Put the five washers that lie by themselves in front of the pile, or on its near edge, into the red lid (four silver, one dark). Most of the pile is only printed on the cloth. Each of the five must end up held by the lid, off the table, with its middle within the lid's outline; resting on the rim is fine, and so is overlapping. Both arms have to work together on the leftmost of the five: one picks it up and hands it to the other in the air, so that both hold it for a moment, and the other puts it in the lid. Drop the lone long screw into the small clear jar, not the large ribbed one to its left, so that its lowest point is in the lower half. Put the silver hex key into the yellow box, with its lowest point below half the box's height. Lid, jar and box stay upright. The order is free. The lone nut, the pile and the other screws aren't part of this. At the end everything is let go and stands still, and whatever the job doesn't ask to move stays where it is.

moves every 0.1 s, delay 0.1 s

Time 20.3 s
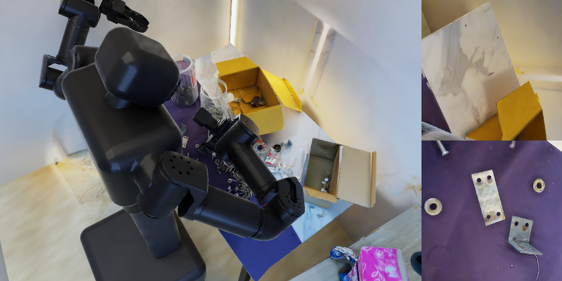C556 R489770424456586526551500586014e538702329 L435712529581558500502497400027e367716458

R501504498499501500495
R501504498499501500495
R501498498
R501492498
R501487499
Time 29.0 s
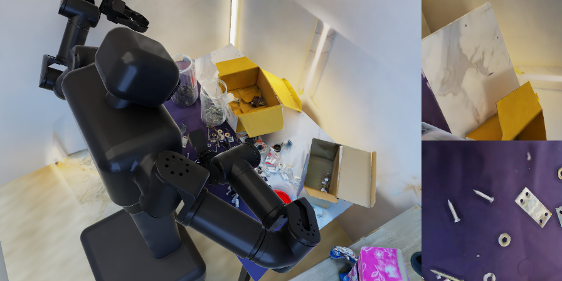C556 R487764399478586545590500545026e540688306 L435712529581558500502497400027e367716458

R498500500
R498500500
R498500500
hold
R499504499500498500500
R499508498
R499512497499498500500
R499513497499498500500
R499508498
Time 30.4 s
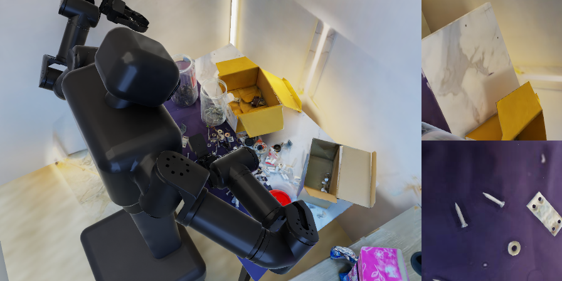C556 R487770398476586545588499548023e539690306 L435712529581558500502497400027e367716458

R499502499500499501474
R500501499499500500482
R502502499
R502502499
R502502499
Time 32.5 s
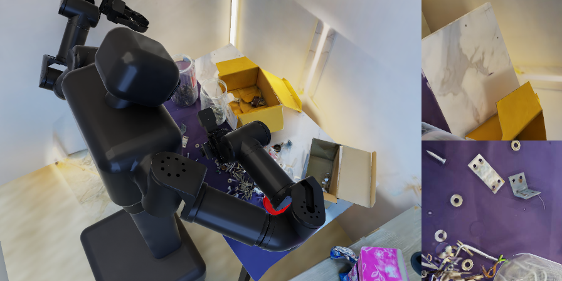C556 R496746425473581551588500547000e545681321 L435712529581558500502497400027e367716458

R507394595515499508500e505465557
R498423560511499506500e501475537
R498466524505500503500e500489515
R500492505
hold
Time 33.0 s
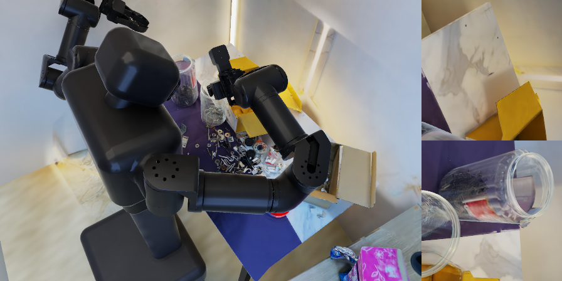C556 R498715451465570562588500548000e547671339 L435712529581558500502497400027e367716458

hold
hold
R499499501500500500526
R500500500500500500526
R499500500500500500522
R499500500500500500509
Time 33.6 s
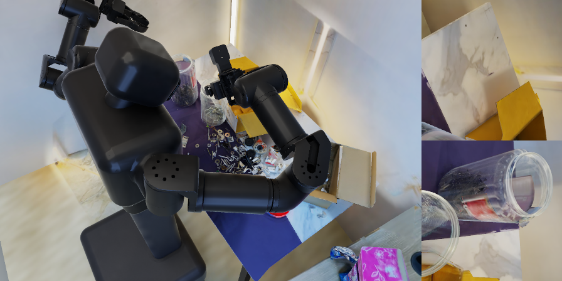C556 R498715451466570562588500548024e547671339 L435712529581558500502497400027e367716458

hold
hold
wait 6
R500516492497501498500e500503497
R498544475493505496500e500509491
R496553467491505496500e500511488
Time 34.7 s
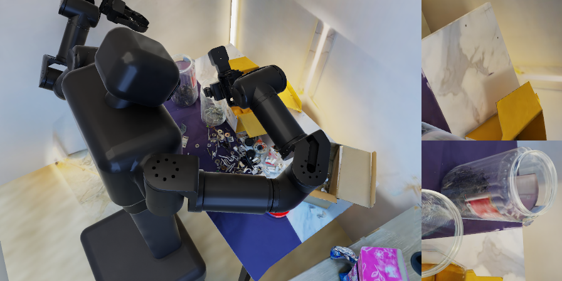C556 R498722448471573561590499545026e547672339 L435712529581558500502497400027e367716458

R495531478494502499500e500507492
R499508494
hold
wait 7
R502523490497502499500e499509495
R502572464491504496500e496528484
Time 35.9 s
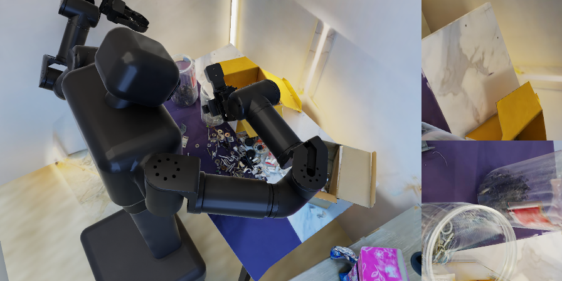C556 R498732442474577558591499542026e547677335 L435712529581558500502497400027e367716458

R493607436486504494500e492541475
R483590436487502497500e491535477
R485540466493500500500e495516489
R495507493
hold
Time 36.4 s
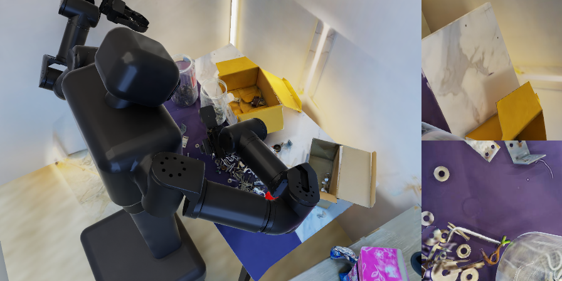C556 R495764422481587546593500538026e544688328 L435712529581558500502497400027e367716458

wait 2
R500503500
R500508500
R500513499
R500514498500499501500
R499509498
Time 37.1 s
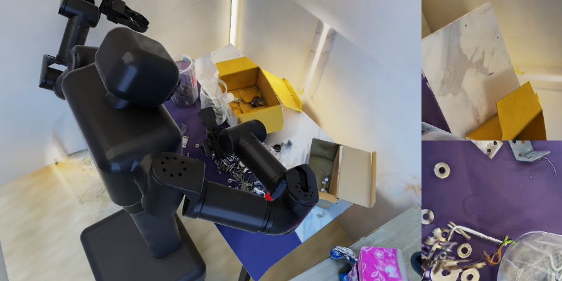C556 R495768423480586547592500539026e544689328 L435712529581558500502497400027e367716458

R500507498
R500507499
R500507499
R499507499
R499504499500500500474
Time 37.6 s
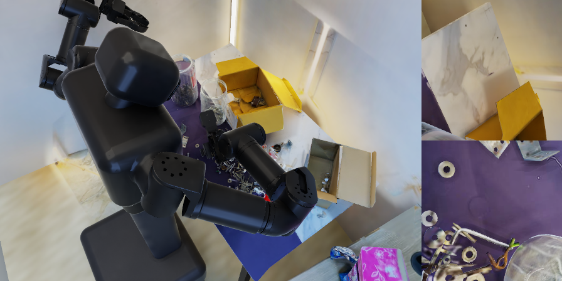C556 R495770422480586547592500539026e544690328 L435712529581558500502497400027e367716458

R499502499500500500474
R500502498499500500482
R500503498
R501503498
R501503498
R501497498
R501491498
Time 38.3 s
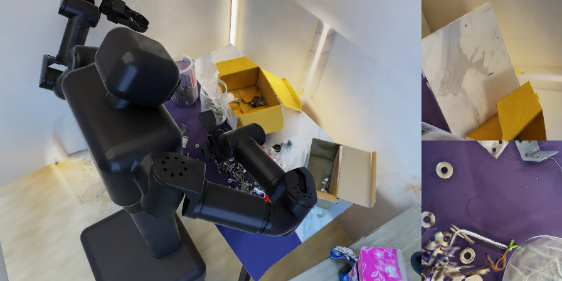C556 R495770422480586547592500539004e544690328 L435712529581558500502497400027e367716458

R501485499
R501482503
R501488503
R501488502
R501485501
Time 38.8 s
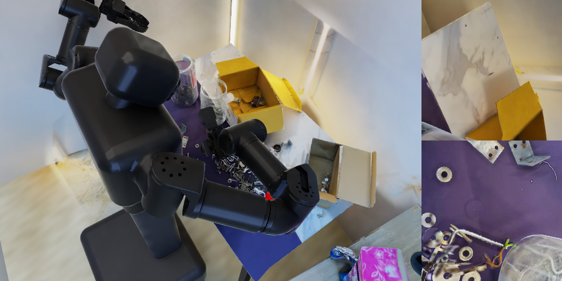C556 R494765421480587545592501539004e544687328 L435712529581558500502497400027e367716458

R502488503
R501494503
R500498501
R500498501
R500498501
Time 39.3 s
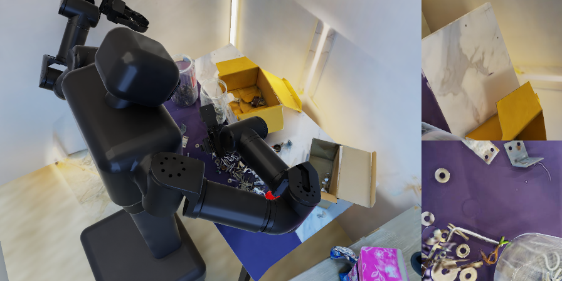C556 R495763422480587546592501539004e545686328 L435712529581558500502497400027e367716458

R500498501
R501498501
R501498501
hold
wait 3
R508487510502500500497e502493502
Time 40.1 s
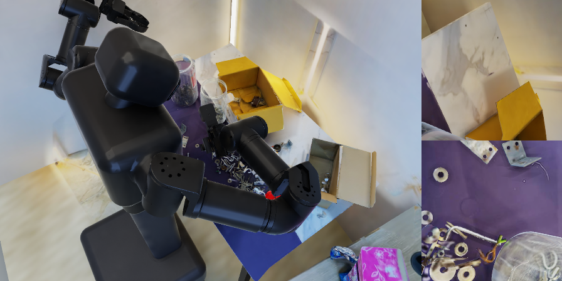C556 R495762422480586546592500539004e546683329 L435712529581558500502497400027e367716458

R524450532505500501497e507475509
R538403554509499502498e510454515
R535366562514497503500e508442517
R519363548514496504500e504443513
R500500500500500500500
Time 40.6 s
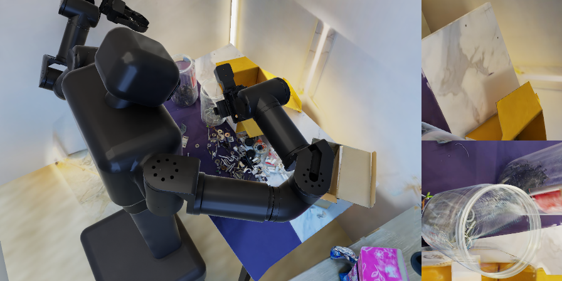C556 R506715442471577557590501544000e548669333 L435712529581558500502497400027e367716458

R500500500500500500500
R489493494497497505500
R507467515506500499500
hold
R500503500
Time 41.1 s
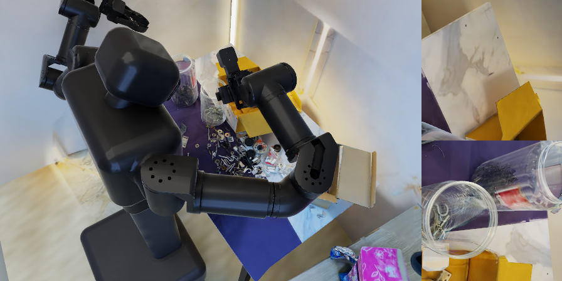C556 R505714442471577557590501544000e548665334 L435712529581558500502497400027e367716458

R500503500
R500503500499500500520
R500502500500500500520
R500501500500500500518
R500500499500500500507
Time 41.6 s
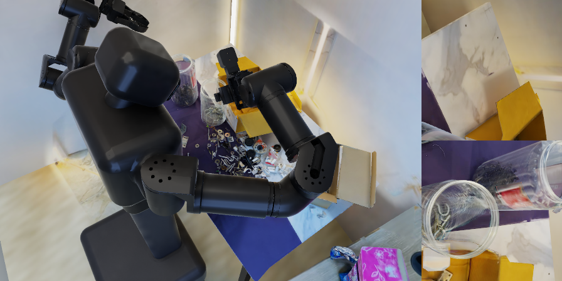C556 R506715442471577557590501544018e548665334 L435712529581558500502497400027e367716458

hold
hold
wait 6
R499507500498501500500e500501505
R495526500492502499500e499505517
R489550496485503498500e496510533
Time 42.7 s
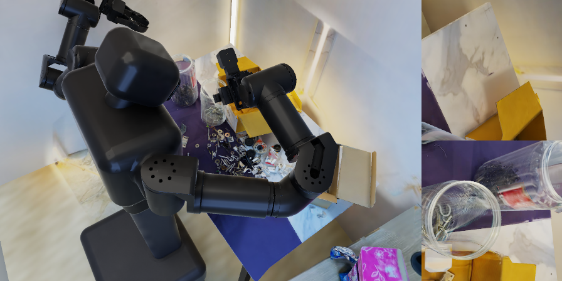C556 R505719442473580554591502542020e547666338 L435712529581558500502497400027e367716458

R483569489480503496500e492514544
R481578480476501493500e487517550
R481577473474499489500e482518554
R484568469476496487500e478518551
R489554470480494487500e478516543
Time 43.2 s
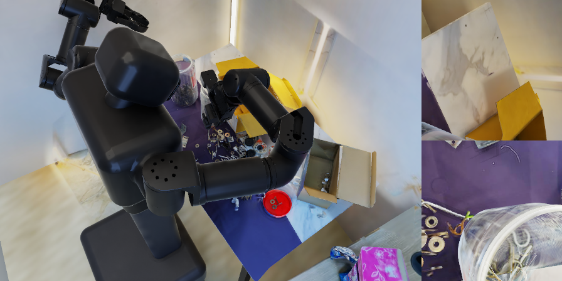C556 R496754432488598518591504540020e542673359 L435712529581558500502497400027e367716458

R494539476485494488500e481512532
R496523485491496492500e487507520
R498510494496499497500e495503508
R501503499
hold
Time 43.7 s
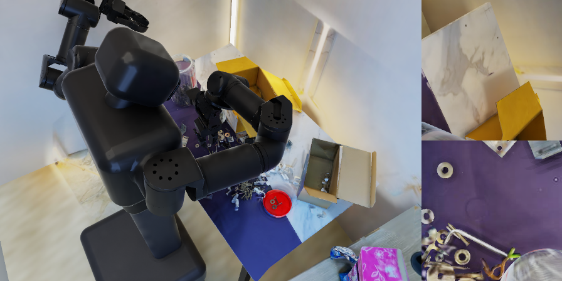C556 R494765426498600504589500545020e536677370 L435712529581558500502497400027e367716458

hold
hold
R500504499
R499506499
R499507499
R500507499e501491501
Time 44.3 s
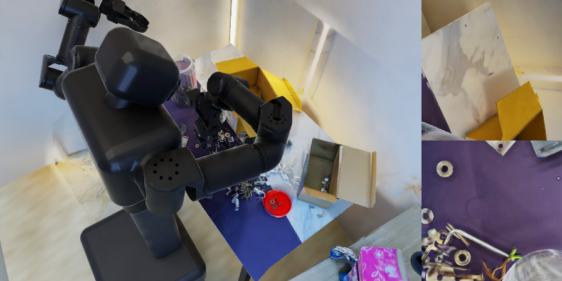C556 R494766425498600503589500545020e536677370 L435712529581558500502497400027e367716458

R500506499e501488502
R503504500501500499500
R501504500
R500504500
R499505500
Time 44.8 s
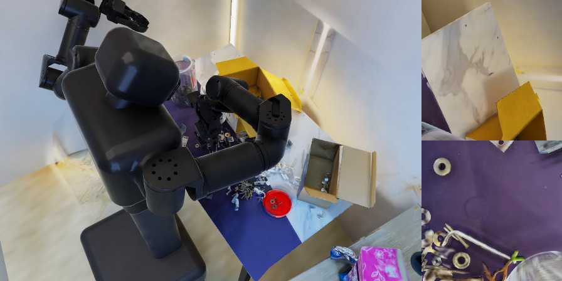C556 R495769425498600504589500545020e536675371 L435712529581558500502497400027e367716458

R499505500500501500500e499496502
R499504500e499495502
R501503500
R500503500
R500503501
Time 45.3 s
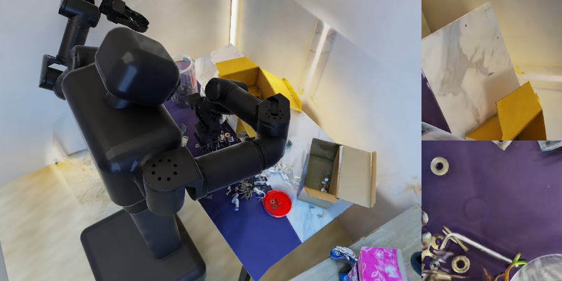C556 R495771425499600504590500544020e536675371 L435712529581558500502497400027e367716458

R499504500
R499505500
R499504500
R500502501500500500486
R500502501500500500486
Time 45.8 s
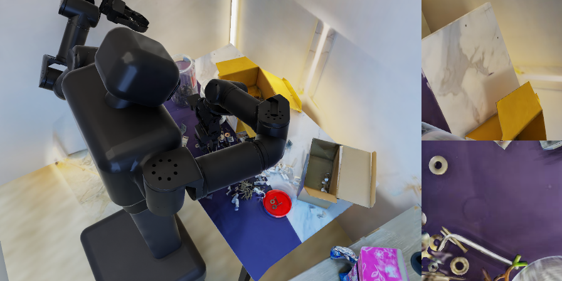C556 R495772425499600504590500544017e536676371 L435712529581558500502497400027e367716458

R499503500500500500489
R499501499
R498501499
R498501499
R498501499
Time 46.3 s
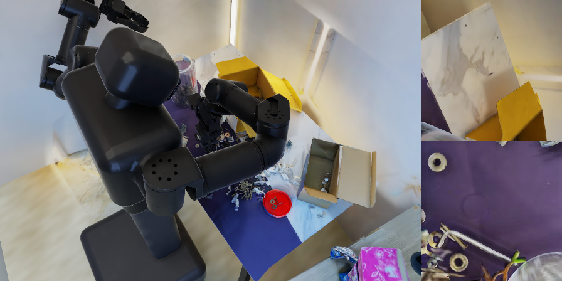C556 R495772425499600504590499544006e536676371 L435712529581558500502497400027e367716458

R499501499500500501506
R499501499
R499501499
R499501499
hold
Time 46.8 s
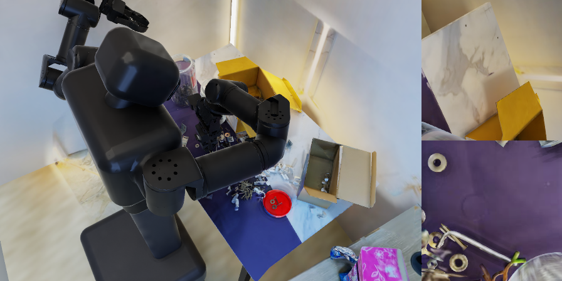C556 R495772425498600504590500544006e536675371 L435712529581558500502497400027e367716458

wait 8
R499497499
R499493499
R501490501
R503488503
R503491503
R503495502
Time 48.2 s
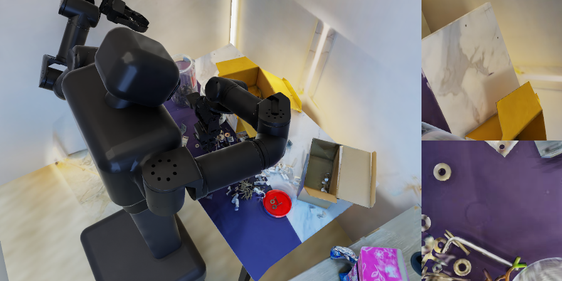C556 R494769424498600503590501544006e536674371 L435712529581558500502497400026e367716458

R502497502
R502497502
R502497502
R502497502
R502498501
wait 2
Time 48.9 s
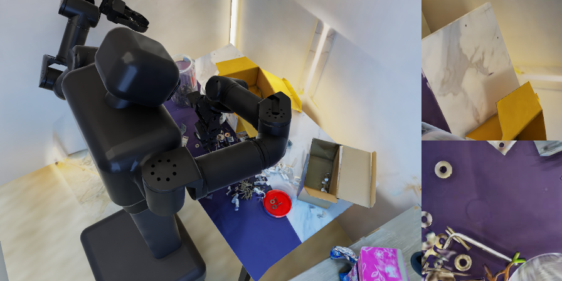C556 R494768425498600504590500544006e537671370 L435712529581558500502497400026e367716458

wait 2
R504491503501501500500e502492498
R514465509504504502500e509474490
R523433517508507504500e515452478
R526408521512507504500e514438468
R519400518514505504500e509436463
